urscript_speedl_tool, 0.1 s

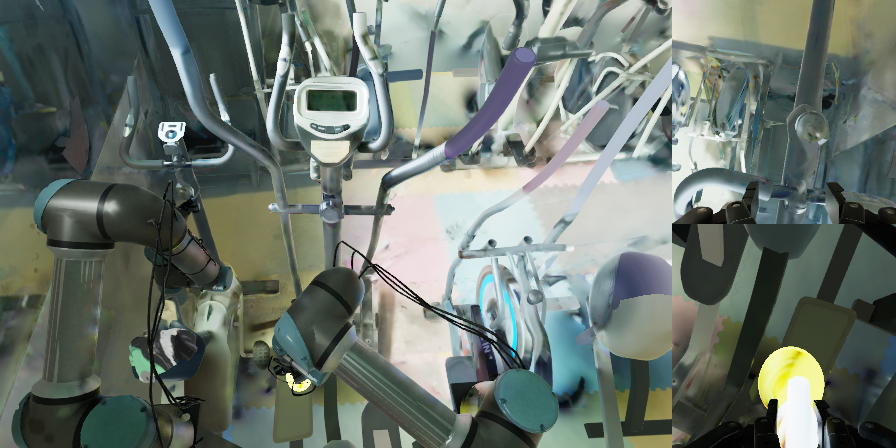R -166 1480 380, 1 100 0, -90 1 -44, 33. L -525 1056 815, -14 44 89, -97 12 -21, 59. Camera 2043, -1 83 56, 100 1 0

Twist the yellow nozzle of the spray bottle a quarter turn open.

speedl(in_tool([0.007, -0.130, -0.177, 0.01, 0.01, -0.72]), a=5) # right
rq_move(255) # right
speedl(in_tool([-0.070, -0.061, -0.106, 0.13, -0.09, 0.09]), a=5) # left
rq_move(101) # left
